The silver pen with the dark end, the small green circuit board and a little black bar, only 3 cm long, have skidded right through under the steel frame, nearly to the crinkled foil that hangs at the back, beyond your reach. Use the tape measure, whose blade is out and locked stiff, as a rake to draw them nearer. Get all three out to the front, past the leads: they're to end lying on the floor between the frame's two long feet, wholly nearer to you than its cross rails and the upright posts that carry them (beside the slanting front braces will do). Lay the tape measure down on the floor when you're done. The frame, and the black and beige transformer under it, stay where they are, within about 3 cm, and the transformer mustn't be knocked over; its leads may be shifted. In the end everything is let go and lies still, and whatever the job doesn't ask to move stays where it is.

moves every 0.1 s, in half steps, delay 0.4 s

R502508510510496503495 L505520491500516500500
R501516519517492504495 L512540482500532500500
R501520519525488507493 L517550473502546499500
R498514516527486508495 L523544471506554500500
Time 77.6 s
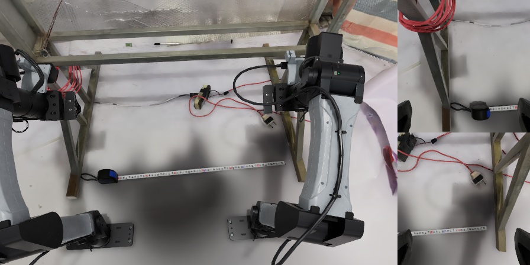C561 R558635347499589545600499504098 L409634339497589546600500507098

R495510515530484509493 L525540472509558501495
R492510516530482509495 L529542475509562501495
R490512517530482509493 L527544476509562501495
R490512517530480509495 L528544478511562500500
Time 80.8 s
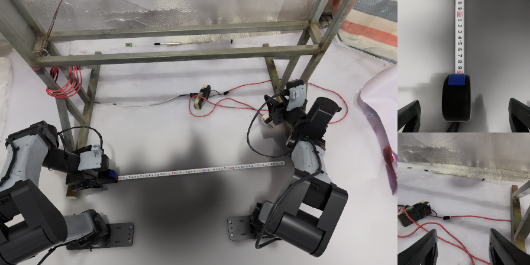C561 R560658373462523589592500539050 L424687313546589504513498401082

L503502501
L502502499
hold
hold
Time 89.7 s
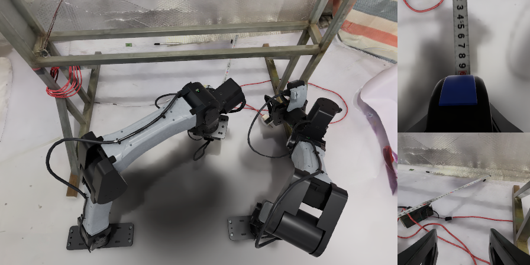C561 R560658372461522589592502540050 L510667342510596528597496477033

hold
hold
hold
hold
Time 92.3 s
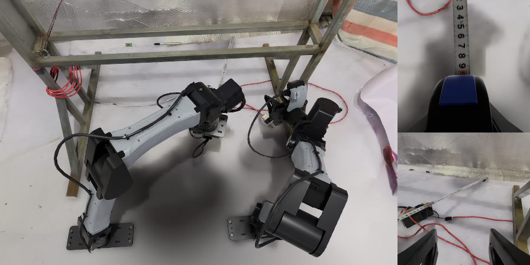C561 R560658372461522589592502540050 L509671345506596528598500478033

L500496500
L500494500
L500494500
L500496500
L500494500
L500496500
L500496500
L500496500
L500496500
L500496500
L500496500
L500496500
L499496498
L498496496
L498498494
L499500492498500501490
L500502489
L499502487
L499504483496498502490
L498502479
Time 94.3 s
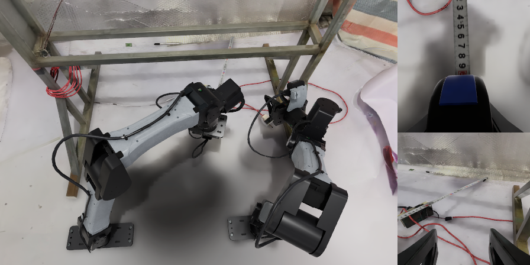C561 R560658372461522589592502540050 L509671345506596528598500478033

L498504475
L498504473
L502504467
L503508464496498500490
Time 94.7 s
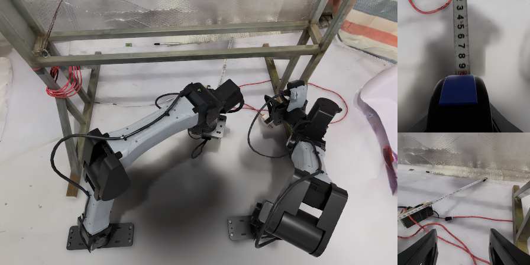C561 R560658372461522589592502540050 L508671345506596527598500478033

L500508457
L497510451
L496512443
L495512441
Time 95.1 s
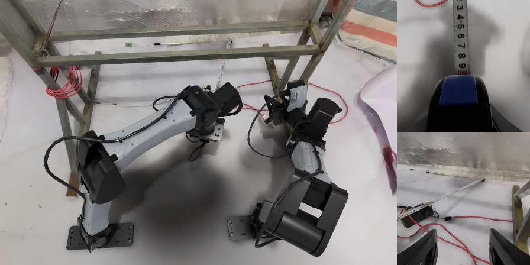C561 R560658372461522589592502540050 L507671342506596527598500479033

L495512441
L494512444
L494510444
L492510445
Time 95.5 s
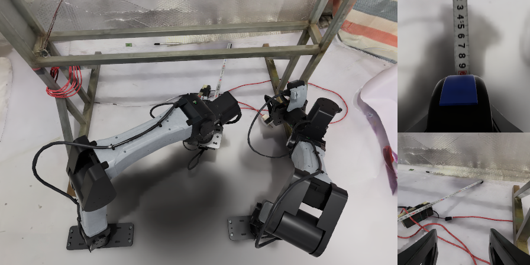C561 R560658372461522589592502540050 L506671335506596527598500479033

L493510447
L493510447
L492510449
L491510447
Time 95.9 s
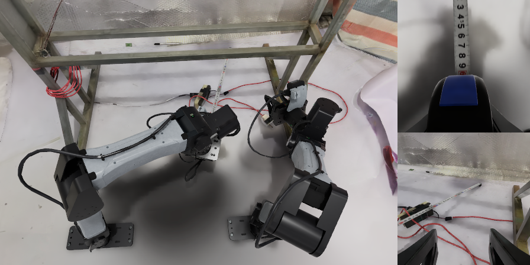C561 R560658372461522589592502540050 L504671325507596526598499478033

L492510449
L491510447
L490510450502496504490
L488510451502496504490
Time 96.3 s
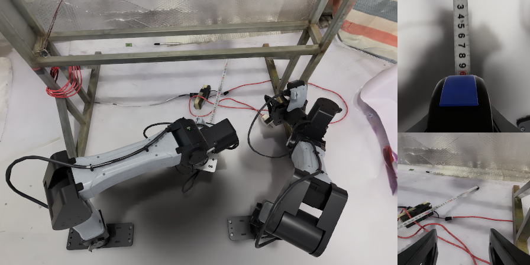C561 R560658372461522589592502540050 L502671318507596526598499478033

L488510455502496506490
L489508461502494506490
L489508468502496506490
L489508474505496507490
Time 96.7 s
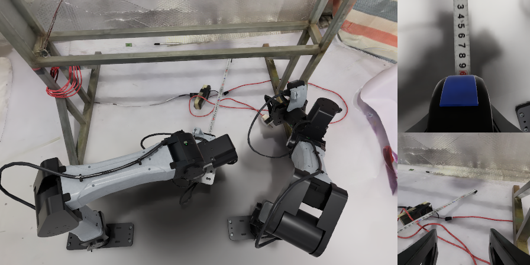C561 R560658372461522589592502540050 L501671310508596526597498477033

L490502487509496507490
L491498499511496506490
L489486511513496505490
L490474517515496505490
